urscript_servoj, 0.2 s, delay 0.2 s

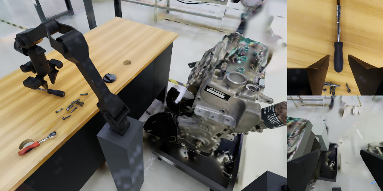R joints -1 71 73 -44 0 1, 354 -315 276, 75 -1 -66, -3 -100 -1, 86. L joints 84 117 91 -60 -3 -13, 32 713 60, -4 8 -100, 99 13 -3, 40. Camera -325 40 618, 62 31 -72, 43 -90 -1
servoj([-0.0117, 1.2314, 1.2695, -0.7594, 0.0031, 0.0182]) # right
rq_move(0) # right
servoj([1.4709, 2.0421, 1.5962, -1.0481, -0.0475, -0.2247]) # left
rq_move(137) # left

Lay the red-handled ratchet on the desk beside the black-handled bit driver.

servoj([1.4866, 2.0381, 1.6041, -1.0629, -0.0445, -0.2277]) # left
rq_move(133) # left
